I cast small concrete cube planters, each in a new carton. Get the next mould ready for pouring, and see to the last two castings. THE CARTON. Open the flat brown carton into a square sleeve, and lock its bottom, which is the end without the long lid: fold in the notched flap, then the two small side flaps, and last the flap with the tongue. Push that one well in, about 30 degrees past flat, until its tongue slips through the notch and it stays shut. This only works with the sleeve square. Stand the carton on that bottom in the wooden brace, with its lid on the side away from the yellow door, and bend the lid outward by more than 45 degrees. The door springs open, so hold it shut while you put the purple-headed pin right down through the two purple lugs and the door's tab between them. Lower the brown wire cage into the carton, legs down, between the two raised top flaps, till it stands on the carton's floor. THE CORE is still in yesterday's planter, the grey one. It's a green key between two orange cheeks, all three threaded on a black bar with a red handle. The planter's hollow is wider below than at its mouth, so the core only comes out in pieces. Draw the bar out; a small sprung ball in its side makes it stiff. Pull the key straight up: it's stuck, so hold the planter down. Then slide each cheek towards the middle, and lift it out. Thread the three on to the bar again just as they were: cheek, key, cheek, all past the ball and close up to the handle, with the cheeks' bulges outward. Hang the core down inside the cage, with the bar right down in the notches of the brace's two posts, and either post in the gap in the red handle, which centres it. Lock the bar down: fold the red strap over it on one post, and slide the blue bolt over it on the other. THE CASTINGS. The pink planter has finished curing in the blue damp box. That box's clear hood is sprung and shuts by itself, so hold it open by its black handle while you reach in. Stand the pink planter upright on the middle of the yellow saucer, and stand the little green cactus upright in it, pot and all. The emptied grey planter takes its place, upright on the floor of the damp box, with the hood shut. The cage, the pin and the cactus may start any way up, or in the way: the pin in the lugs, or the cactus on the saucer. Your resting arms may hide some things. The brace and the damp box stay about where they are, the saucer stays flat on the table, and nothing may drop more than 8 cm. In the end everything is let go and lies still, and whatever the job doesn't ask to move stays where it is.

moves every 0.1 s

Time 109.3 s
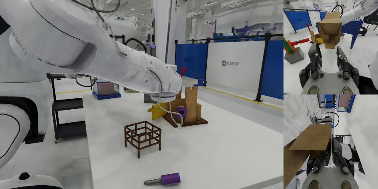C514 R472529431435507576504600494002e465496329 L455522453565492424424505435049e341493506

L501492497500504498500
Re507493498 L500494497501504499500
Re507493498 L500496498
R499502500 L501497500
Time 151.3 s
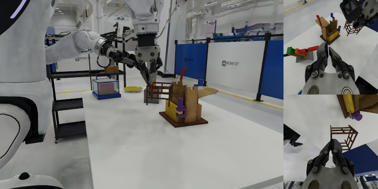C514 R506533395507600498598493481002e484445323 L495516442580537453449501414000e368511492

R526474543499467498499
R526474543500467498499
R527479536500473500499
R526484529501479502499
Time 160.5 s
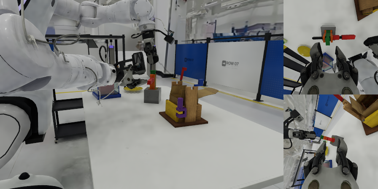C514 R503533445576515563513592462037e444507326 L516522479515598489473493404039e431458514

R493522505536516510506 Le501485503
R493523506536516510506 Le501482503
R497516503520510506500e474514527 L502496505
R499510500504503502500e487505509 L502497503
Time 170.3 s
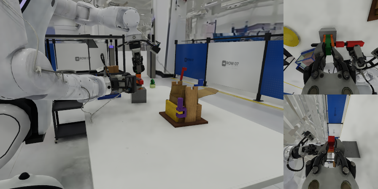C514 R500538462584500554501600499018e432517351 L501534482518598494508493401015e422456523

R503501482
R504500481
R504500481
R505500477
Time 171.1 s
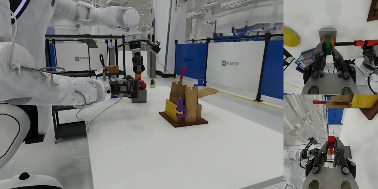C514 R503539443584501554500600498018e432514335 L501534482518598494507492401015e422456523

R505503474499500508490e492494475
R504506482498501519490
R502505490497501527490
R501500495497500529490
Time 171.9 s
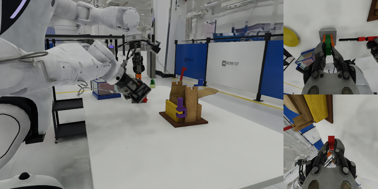C514 R503552434555567549429569485018e432513330 L501534482518598494507492401015e422456523

R508504495497502529490
R510508495496502528490
R510513495496502528490
R509516496496502529490e534496530
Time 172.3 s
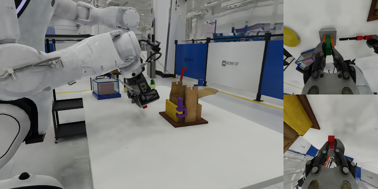C514 R503558432525586545408536482018e434515343 L501534482518598494507492401015e422456523

R509517496495503530490e544489525
R511515496495502521490
R509513499497501514490
R504512500499501507490e521490498
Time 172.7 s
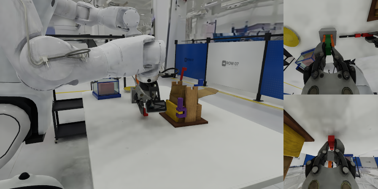C514 R504567431494592540402501483018e448512350 L501534482518598494507492401015e422456523

R505510500e517491489
R502506499
hold
R500500500500500500518
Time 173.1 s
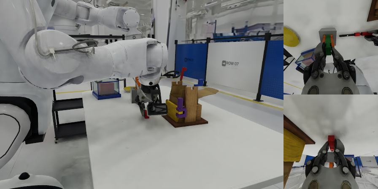C514 R505569431494592540401500483017e452510348 L501534482518598494507492401015e422456523

R500500500500500500518
R500500501500500500515
R501498501
R501498501
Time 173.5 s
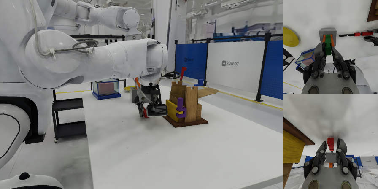C514 R504569431493592539401500483034e452510348 L501534482518598494507492401015e422456523

R501498502
R501498502
R501498501
R501498502
R501498502
R501498502
R501498502
R501498502
R501498501
R500498501
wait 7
R500485503
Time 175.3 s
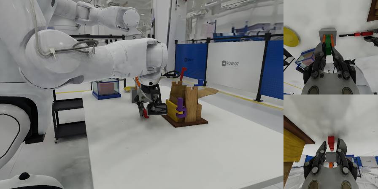C514 R505569431493592540401500483034e452510348 L501534482518598494507492401015e422456523

R499470506
R500472521505500500519e515491500
R498483533507499501519e517491504
R495492534506498502511
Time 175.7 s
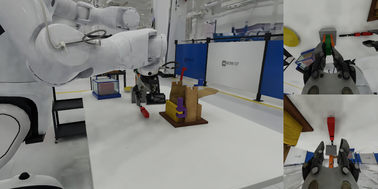C514 R503559440491589545402499482052e457507349 L501534482518598494507492401015e422456523

R494493536506499502518
R494493536507500502517
R493493536507499502511e514491511
R496496522504499501500e516489502
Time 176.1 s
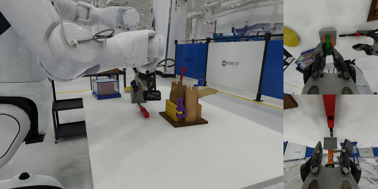C514 R500556454488584553402498482069e459506356 L501534482518598494507492401015e422456523

R498497519502499500517
R496495528505500502517
R493492538507499503510
R497496522504499501500
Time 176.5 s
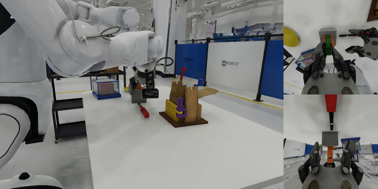C514 R498553465486580559402497481085e461504361 L501534482518598494507493401015e422456523

R497497522504499501517e507493510
R496498528505500502517e507492514
R494497532505499502511
R496499520503499501500
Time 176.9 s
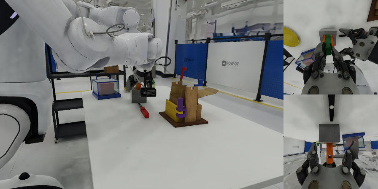C514 R496552476484575564402496480102e463502366 L501534482518598494507493401015e422456523

R499505514
R499510513
R497510513
R498509509
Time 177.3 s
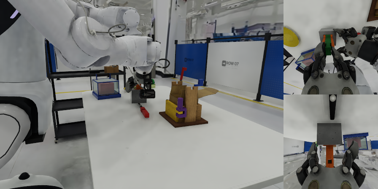C514 R496555481484575564402496479102e463500371 L501534482518598494507493401015e422456523

R499508507e505494505
R499507506e506494503
R499508504
R499507504
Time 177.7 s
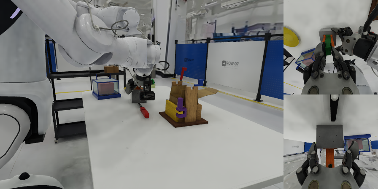C514 R496557483484575564402496480103e464499373 L501534482518598494507493401015e422456523

R499506505
R498506505
R497504503500500500460
R497502502500500500460
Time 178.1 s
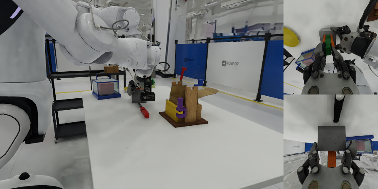C514 R497559484485575564402497481095e464498374 L501534482518598494507493401015e422456523

R495502501500499501460
R495502501500499501460
R495502501500499501460
R494502501
R495502501
R495502501
R495502501
R495502501
R494502501
R494502501
R495502501
R495502501
R495502501
R495502501
R495502501
R495502501
R495504499
R495506497
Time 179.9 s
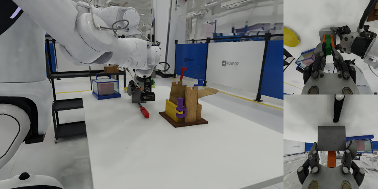C514 R497559484485575565402497481095e464498374 L501534482518598494507493401015e422456523

R495508495
R496510494
R496510494
R496510494
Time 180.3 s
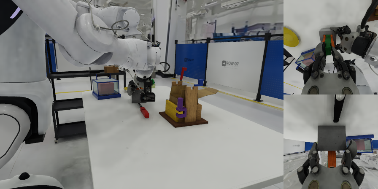C514 R497558484485573566402497481095e464498373 L501534482518598494507493401015e422456523

R496510494 L501497500
R496510494 L501495500
R496510494 L500492500
R496510494e504498497 L501490501
R496510494e505497496 L501488501
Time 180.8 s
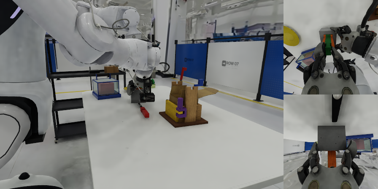C514 R496558484484573567402496480094e465498373 L500533482517598494508493401015e422456524

R498510493497499499490 L503487499
R499510493497499500490 L504485499e501487501
R499510493 L504486499e501486501
R499510493 L503485500
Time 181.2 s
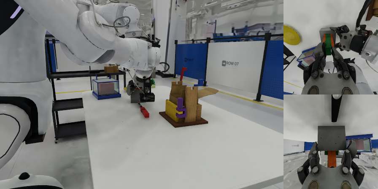C514 R496558484483573566402496480093e466497373 L500530482517598494508493401015e422453524

R499510493 L503489500
R499510493 L502493500
R499510494 L502495500
R499510494 L502495500
R499510493 L502496500
R499510493 L502496500
R499510493 L502496500
R499510493 L502496500
R499510493 L502496500
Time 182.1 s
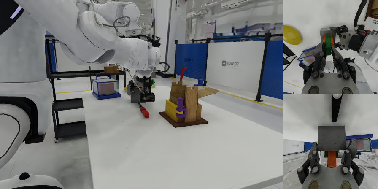C514 R496558484483573566402496480093e466497373 L500528482518598494508493401015e422451524

R499510493 L502497500
R499510493 L501498500
R499510493 L501498500
R499510493
R499510493
R499510493 L500491500
R499510493 L500484500
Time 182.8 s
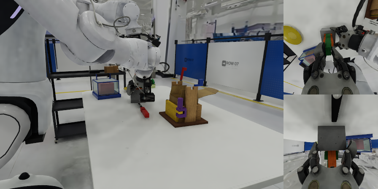C514 R496558484483573566402496480093e466497373 L501526482518598494507493401015e422450524

R499510493 L502483500
R499510493 L504485501
R499510493 L513492502
R499510493 L522498502
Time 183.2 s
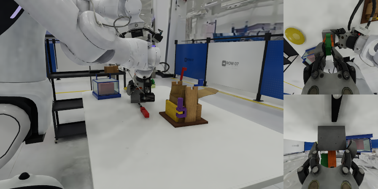C514 R496558484483573566402496480093e466497373 L504520483519598494507493401015e423448524

R499510493 L525502501e518494484
R499510493 L525503500e519494483
R499509495 L527505496
R499507497 L528509491
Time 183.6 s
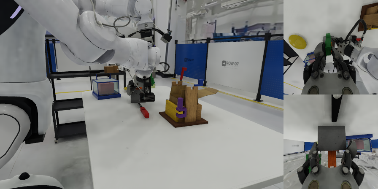C514 R496558485483573566402496480093e466497373 L517521484520598494508493401015e431447516

R498506498e504496500 L520522489
R498505499e504496500 L511533491
R499505498498499499514 L501541495
R499505497498500499511 L497543496
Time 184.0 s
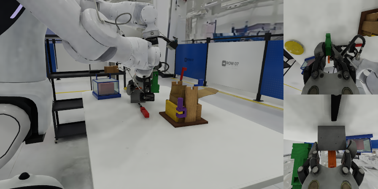C514 R495559485484574565402496480097e467496373 L522531482520598494508492401015e436452510

R499505497499500500510 L495532497
L495517498
L497506498
R502489491 L497504499
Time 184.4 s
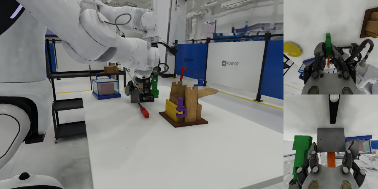C514 R495559484483575564402496479102e467496372 L522536482519598494508492401015e436455508

R504478482 L497504498
R507479473498500498491 L497504499
R506486469497500498491 L497504499
R504493476497500499494 L497504499
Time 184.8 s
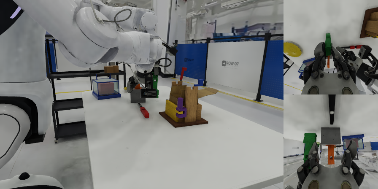C514 R497554472484577561402496480094e469497362 L522536481519598494508492401015e436455508

R504498475497501498485 L497504499
R504501470496501498485 L497504499
R506504464494501498491 L497503499
R506503466494500498484 L498502499
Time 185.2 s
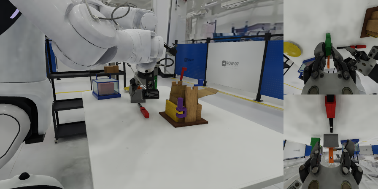C514 R499555461487581557402497481080e469498354 L521537481519598494508493401015e436455508

R506503466495500498485
R507503465495501498491
R506503464494501497484
R506503465494500497485
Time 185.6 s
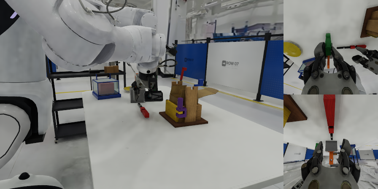C514 R502557445490587549402499482056e469497343 L521537481519598494508493401015e436455508

R505503468495500498491
R504501480497500499500
R503500484497500499485
R503500484497500499485
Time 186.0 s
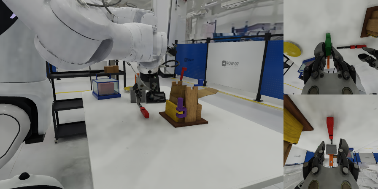C514 R503558436492590544402499482042e468496338 L521537481518598494508493401015e436455508

R503501483498500499491
R502501487498500499500
R502501490
R502500492
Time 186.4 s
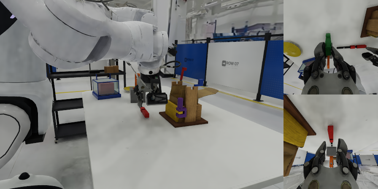C514 R504559430493591541402500483037e468495334 L521537481518598494508493401015e436455508

R501500493499500500500
R501499494
R502500494499500499500
R502500493
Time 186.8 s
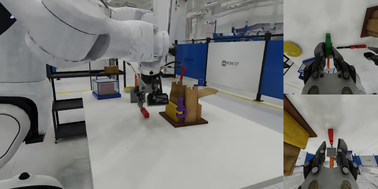C514 R505559427493591540402500483037e468494333 L521537481518598494508493401015e436455508

R501500496
hold
hold
hold
R501506505500499499500 L500502500
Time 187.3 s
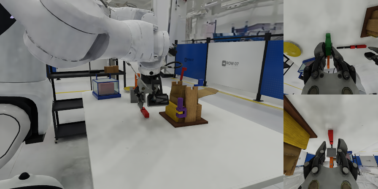C514 R505559427493592540401500483037e468494332 L521537481518598494508493401015e436455508

R501513508500497499500 L500504500
R498515508499497500500 L500505500
R500512505 L500504501
R500509505 L501503501
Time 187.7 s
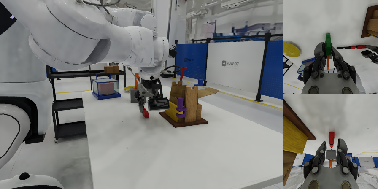C514 R505564430493592539402501480037e468496336 L521539481518598494507492401015e436456508

R500509503 L501503501
R500508503 L501503501
R499508502e504497503 L501503501
R499508503e504497502 L501502501
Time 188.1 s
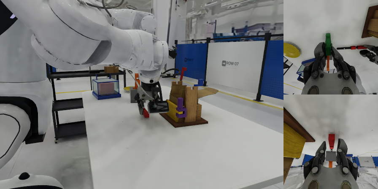C514 R505567431493592539402501480037e468496337 L521540481518598494508492401015e436457508

R501508501 L501502501
R501505501
hold
R500500501500499500463 L501500501500500500526
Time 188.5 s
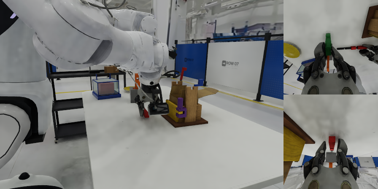C514 R505569431493592539402501480030e469496338 L521541481518598494508492401016e437457508

R500500500500499500463 L501500501500500500526
R500500500500500500477 L500500500500500500521
R500500500500500500483 L500500500500500500506
R500500500500500500483
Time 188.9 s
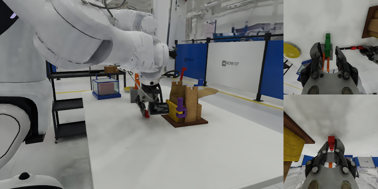C514 R505569431493592539402501479018e469496338 L521541481518598494507492401039e437456508

R500500500500500500483
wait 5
L498483500
L495466500
R500485498500500499490 L483465498501500489500
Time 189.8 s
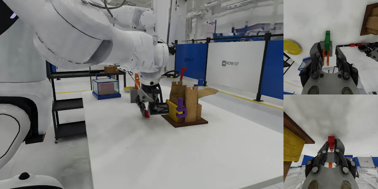C514 R504568431492592539402501479018e468495337 L519534480520598495508493401040e433454512

R500470497501500498490 L469475496502500480500
R504471497504500485490 L451490495503501475506
R504480495505500474490 L446498496504500472506
R495487492506499472490 L462504497504500467508
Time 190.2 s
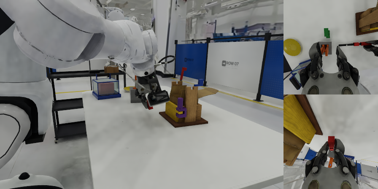C514 R508558428517589542406527481018e465494327 L506526478558581500505497400046e414458529

R492488492506499472490 L483505500505500462505e444550513
R493489491506499472490 L489509501502499479500e466537503
R492489491506499472490 L486515498
R492490490505500472490 L498502500
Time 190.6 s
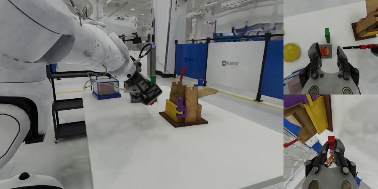C514 R510551424554569549427567485018e457494316 L502528478577564502505498400049e402469531

R492491490505500473490 L501498501
R493492490505499473490e477506488
R494493488505500473490e477508491
R495495486505501473490
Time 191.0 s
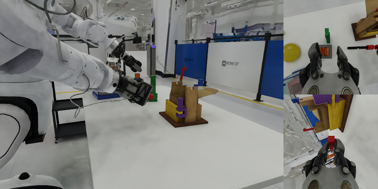C514 R509544420577536553462592492018e449496311 L502527478577564502505498400049e402469531

R497495487504501473490
R497495487504501473490
R498494487505501472490 Le497506499
R499501491502501485490 Le497506499
